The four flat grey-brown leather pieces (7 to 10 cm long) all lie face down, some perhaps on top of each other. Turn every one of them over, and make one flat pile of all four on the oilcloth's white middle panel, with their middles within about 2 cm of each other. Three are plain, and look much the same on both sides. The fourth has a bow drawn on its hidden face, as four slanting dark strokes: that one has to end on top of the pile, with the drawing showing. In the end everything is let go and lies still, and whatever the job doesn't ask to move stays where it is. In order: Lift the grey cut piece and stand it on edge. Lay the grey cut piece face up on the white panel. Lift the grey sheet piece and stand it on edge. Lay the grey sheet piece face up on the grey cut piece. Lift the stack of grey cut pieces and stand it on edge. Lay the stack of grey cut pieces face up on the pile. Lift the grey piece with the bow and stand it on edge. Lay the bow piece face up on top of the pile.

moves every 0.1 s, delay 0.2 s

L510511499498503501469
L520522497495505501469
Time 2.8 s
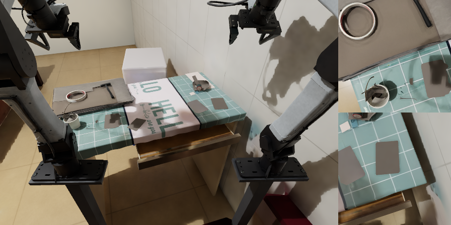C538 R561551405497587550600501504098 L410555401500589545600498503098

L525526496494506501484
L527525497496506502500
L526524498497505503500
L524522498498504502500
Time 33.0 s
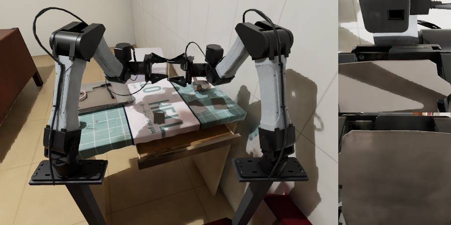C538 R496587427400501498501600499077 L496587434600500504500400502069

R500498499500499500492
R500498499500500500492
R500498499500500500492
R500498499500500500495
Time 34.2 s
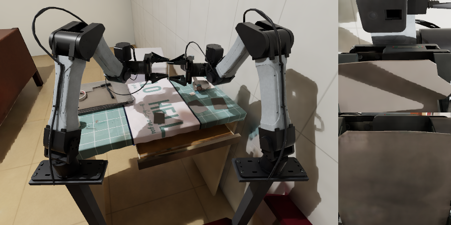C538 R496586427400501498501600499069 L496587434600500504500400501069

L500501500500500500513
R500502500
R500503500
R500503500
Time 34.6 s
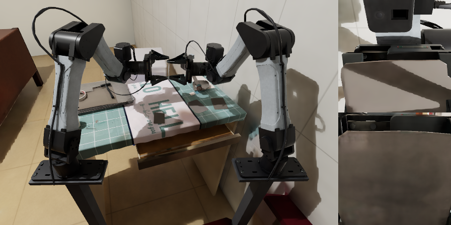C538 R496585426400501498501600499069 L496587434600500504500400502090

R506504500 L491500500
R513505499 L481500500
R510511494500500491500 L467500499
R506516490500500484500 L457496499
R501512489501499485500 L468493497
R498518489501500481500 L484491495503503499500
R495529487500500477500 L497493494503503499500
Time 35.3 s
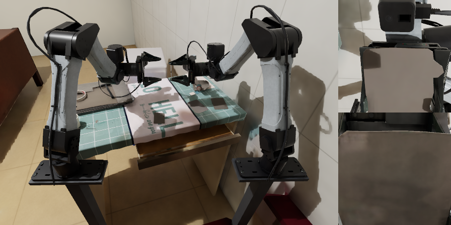C538 R499586425400508497508600499069 L486589435600501507500400504090

R492535483499500472500 L503495493502504500500
R492534480499500470500 L503495495501503500500
R495534480500500469500 L503496495
R497534480500500468500 L502496497
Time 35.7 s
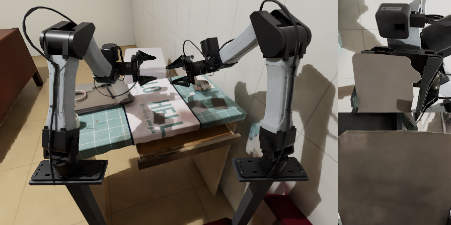C538 R497591422404527498527596500069 L483588435600500507500400502090

R498533480500500468500 L501498498
R499531481501500468500
R500530481501500468500
R501529482501501468500
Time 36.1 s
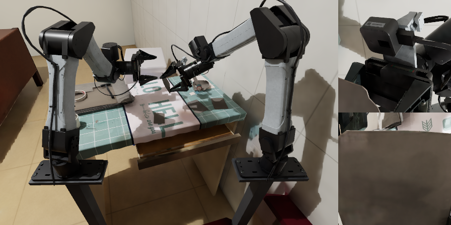C538 R493599416415553497553585501069 L484587434600500505500400501090

R502530483501501468500
R503532484500501467500
R504536484499502466500
R505540484498502465500
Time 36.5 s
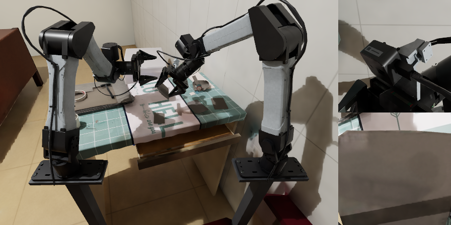C538 R490603410432574498574568504069 L484587433600500505500400502090

R507543482497503465500
R508541482497503465500
R509538482498503465500
R510536482498503465500
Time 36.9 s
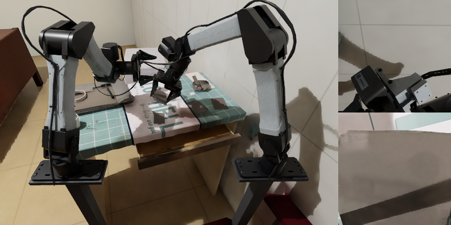C538 R487611405458591499591542506069 L484587433600500505500400502090

R511536482498503465500
R514535484498503467500
R517530486498503472500
R520527490498503479500
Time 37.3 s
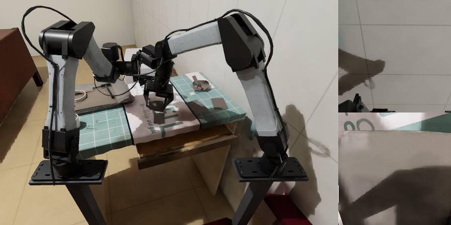C538 R484616401479598500598520506069 L484587433600500505500400502090

R520524493498503485500
R517522496499502488500
R514524496499501490500
R514527495498501491500
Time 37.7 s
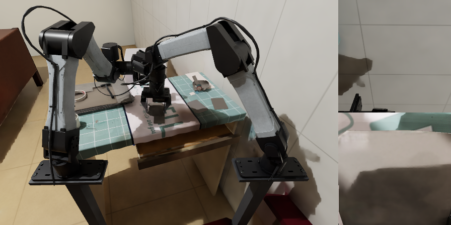C538 R485621400492600501600508504069 L484587433600500505500400502090

R513529494497500491500
R512529494497500491500
R511525495498500492500
R511522495498500492500
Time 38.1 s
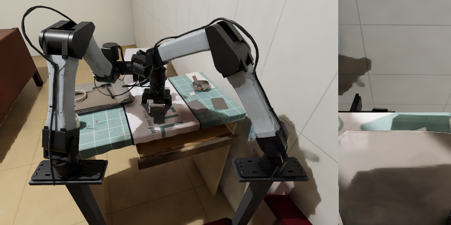C538 R485623399494600501600506504069 L484587433600500505500400502090

R511519495498500492500
R511518495498500492500
R511518495498500492500
R511518494498500492500
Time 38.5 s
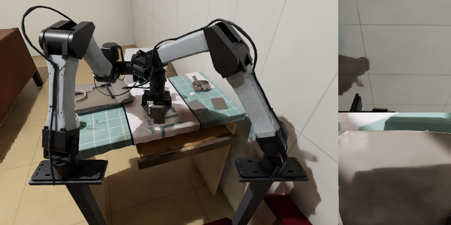C538 R485624400494600501600506504069 L484587433600500505500400502090

R510516494498500493500
R508510495498500495500
R506504496499500497500
R504500498
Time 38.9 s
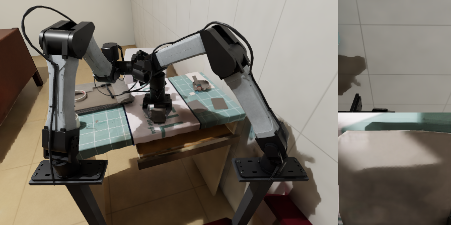C538 R487628399498600500600502504069 L484587433600500505500400502090

R502499499
hold
R499498500
R499498500
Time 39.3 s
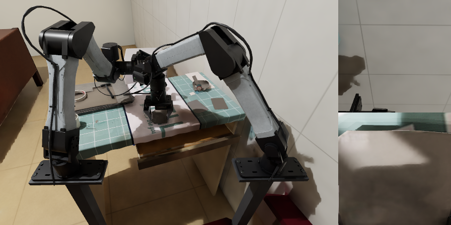C538 R488629398501600500600499504069 L484587433600500505500400502090

R499498500
R499498501
R499498500
R499498500
R499498500
R499498500
R499498500
R499498501
R499498500
R499498500
R499498501
R499498501500500500516
R499498501500500501516
R499498501500500501511
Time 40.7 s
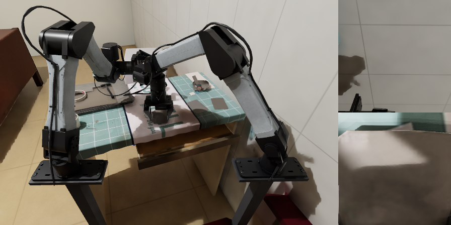C538 R488629398501600499600499504072 L484587433600500505500400502090

R499498501
R499498501
R499498501
R499491501
R499483501
R499476501
R500470502
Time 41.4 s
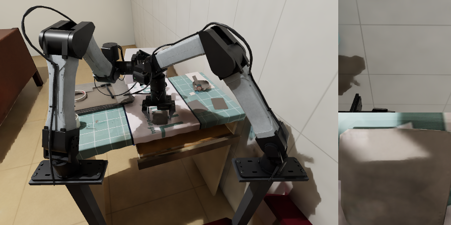C538 R489629398501600499600499504085 L484587433600500505500400502090

R514474507
R529480512
R535488513
R542494517
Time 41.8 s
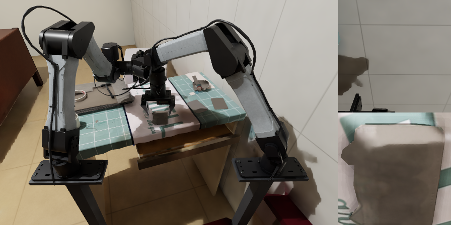C538 R489622399500600500600500504085 L484587433600500505500400502090

R541497518
R539497517500497499500
R538495519500496501500
R538495520501496501500
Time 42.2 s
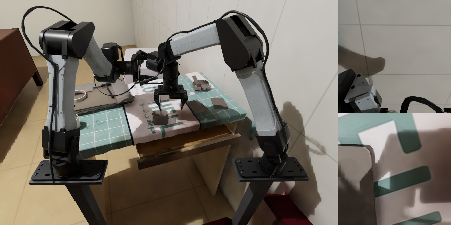C538 R502620404501600499600499502085 L484587433600500505500400502090

R538495520501496501500
R539496519501496501500
R539496519501496501500
R538496518501496501500
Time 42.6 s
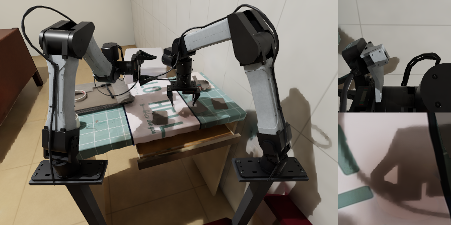C538 R514618410501600499600499502085 L484587433600500505500400502090

R539496519501496501500
R539496519501496501500
R539497518501496500500
R539497519500496500500
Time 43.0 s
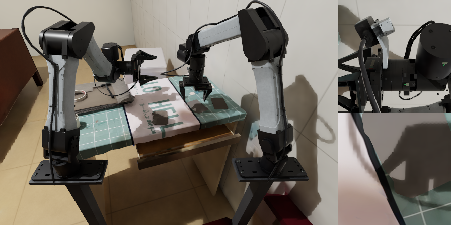C538 R527616416501600499600499503085 L484587433600500505500400502090

R539497518500495500500
R538497516500495500500
R527497511500496500500
R522496509500496500500
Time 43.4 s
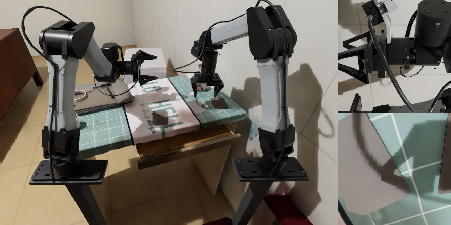C538 R540616422500600499600500503085 L484587433600500505500400502090

R519495509500496500500
R518495509500497500500
R518495510
R516497508
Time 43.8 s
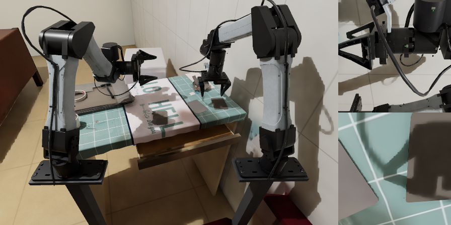C538 R547615424500600499600500506085 L484587433600500505500400502090

R513498506
R511499506
R511499506
R511499506
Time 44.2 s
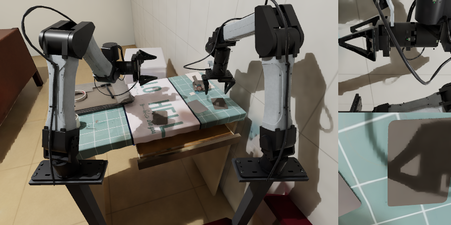C538 R551614426500600499600500506085 L484587433600500505500400502090

R510501505
R508502504
R505502503
R504502503
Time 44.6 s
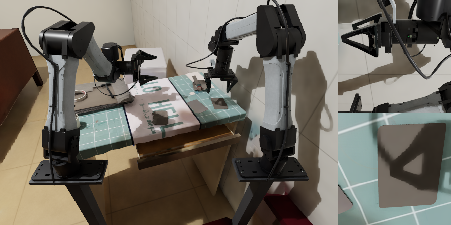C538 R553613428500600500600500506085 L484587433600500505500400502090

R503503502
R503503502
R503503502
R503503502
R503504501
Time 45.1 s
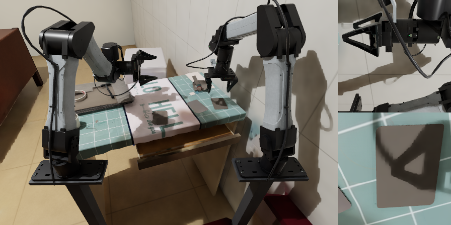C538 R554613428500600500600500507085 L484587433600500505500400502090

R502505500
R501505499
R500503499
hold
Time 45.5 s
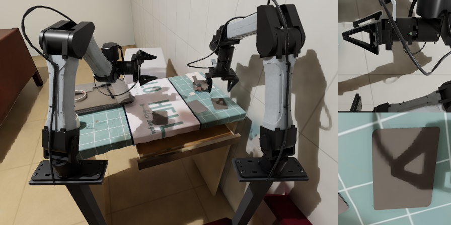C538 R554613428500600499600500507085 L484587433600500505500400502090

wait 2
R503511504
R506522508
R506521508
R506525508501501500500
R505523508
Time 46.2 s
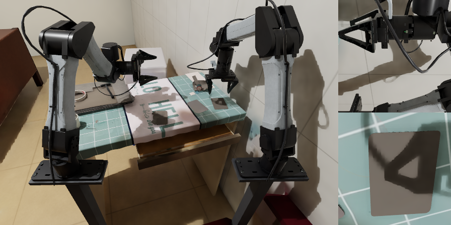C538 R555616429500600498600500507085 L484587433600500505500400502090

R505523508
R504518507
R503517504
R501515502
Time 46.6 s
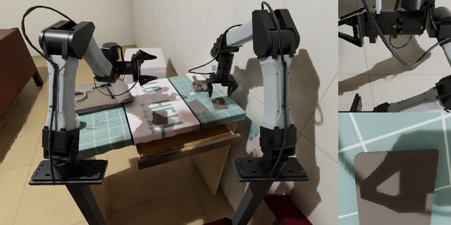C538 R557623432500600499600500506085 L484587433600500505500400502090

R500515500
R500515499
R500514500
R500512500
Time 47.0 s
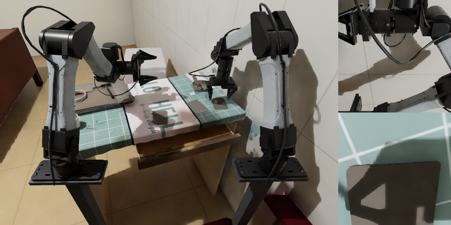C538 R557626432500600499600500506085 L484587433600500505500400502090

R500512499
R501512499
R501512498
R501510498
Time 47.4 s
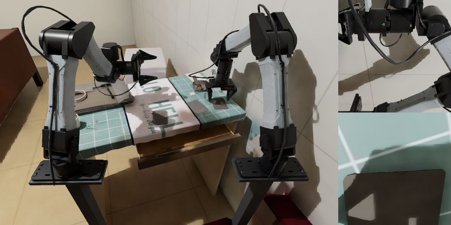C538 R557628433500600500600500506085 L484587433600500505500400502090

R501508498
R500506498
R501506498
R501505498
